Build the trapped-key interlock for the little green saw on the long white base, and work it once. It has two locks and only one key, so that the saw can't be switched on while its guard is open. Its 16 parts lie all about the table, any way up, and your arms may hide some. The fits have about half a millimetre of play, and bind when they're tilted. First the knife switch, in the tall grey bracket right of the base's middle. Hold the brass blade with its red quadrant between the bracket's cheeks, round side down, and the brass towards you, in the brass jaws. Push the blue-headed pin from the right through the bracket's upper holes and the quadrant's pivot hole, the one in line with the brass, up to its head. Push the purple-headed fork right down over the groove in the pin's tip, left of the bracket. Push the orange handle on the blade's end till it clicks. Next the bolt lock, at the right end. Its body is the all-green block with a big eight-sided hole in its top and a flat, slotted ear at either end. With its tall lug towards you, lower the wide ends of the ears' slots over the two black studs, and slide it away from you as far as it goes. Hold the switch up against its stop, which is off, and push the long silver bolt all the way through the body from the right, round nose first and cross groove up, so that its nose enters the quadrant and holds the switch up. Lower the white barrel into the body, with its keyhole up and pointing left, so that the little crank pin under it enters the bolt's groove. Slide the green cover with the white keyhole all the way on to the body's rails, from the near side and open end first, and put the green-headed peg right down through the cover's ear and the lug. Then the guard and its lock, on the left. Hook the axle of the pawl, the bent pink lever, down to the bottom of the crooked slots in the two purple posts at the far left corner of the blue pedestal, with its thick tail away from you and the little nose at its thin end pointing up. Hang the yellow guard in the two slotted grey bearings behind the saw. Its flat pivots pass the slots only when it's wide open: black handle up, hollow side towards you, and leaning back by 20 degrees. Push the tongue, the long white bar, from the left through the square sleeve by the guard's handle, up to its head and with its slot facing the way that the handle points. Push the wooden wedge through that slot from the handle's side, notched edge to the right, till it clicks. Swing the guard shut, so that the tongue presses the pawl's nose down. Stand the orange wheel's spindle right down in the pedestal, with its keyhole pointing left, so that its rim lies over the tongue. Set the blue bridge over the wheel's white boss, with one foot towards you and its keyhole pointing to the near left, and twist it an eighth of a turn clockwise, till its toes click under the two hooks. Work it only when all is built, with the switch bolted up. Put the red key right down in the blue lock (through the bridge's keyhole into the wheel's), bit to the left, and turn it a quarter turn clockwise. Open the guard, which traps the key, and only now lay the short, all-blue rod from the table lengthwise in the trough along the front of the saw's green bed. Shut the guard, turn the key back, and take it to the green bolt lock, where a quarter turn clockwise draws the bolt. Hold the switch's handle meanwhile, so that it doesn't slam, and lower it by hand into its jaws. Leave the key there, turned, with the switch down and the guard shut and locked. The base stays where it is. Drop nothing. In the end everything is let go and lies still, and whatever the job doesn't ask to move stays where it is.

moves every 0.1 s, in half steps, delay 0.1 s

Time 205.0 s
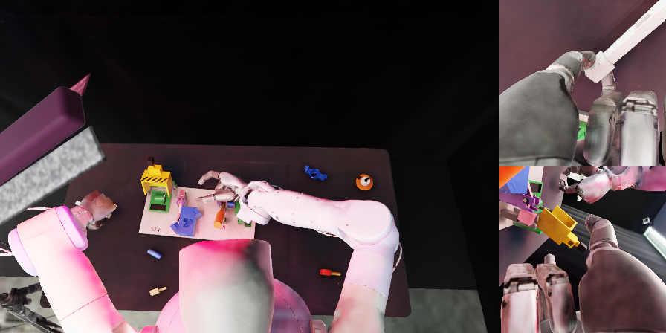C566 R463765342411541481498454411067e572704297 L377794335473596511531498595016e401676285

R484482509497506501500 L508444536515436476490e448458445
R481482510496506503500 L508440536515436472490
R481484510496506503500 L512438538514438469490
R484486509497506501500 L512436538512440468490
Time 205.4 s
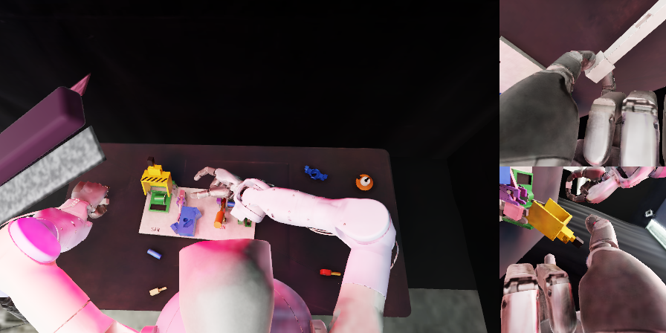C566 R460761345410540484495452413067e570703298 L378781342486598511483487598016e393667275

R482486509497506501500 L512432538509440466490
R481486510496506503500 L512430538508442463490
R480486512496506503500 L509430539510444460490
R481486510497506501500 L507430538510444460490
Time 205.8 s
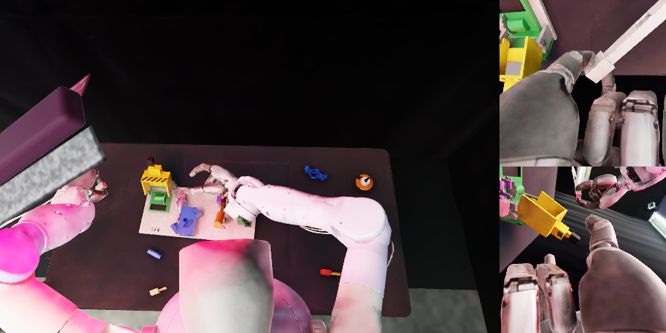C566 R456758347409538487491450414067e567703298 L381767350507598516439491579016e388662267

R481486510497506501500 L504430536507446456490
R481486510496506503500 L502432535508448455490
R480488512496508503500 L498436533506448454490
R478492511496508503500 L497442532505450453490
